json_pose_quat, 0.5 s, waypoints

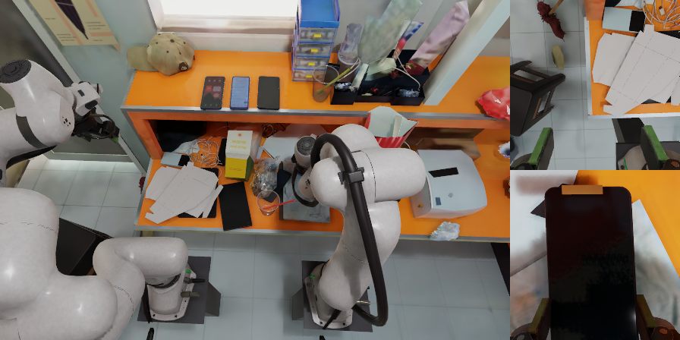R 462 -236 56, 28 -17 -94, -48 -88 2, 78. L 337 470 423, 20 0 -98, 0 -100 0, 82. Camera -162 -32 1156, 48 2 -87, 4 -100 -1
{"right": {"position": [0.462, -0.236, 0.056], "rotation": [0.049, 0.956, -0.240, 0.160], "gripper": 0.078}, "left": {"position": [0.337, 0.470, 0.423], "rotation": [0.000, 0.995, -0.002, 0.101], "gripper": 0.082}}

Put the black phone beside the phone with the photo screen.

{"right": {"position": [0.468, -0.237, 0.066], "rotation": [0.043, 0.956, -0.234, 0.169], "gripper": 0.050}}
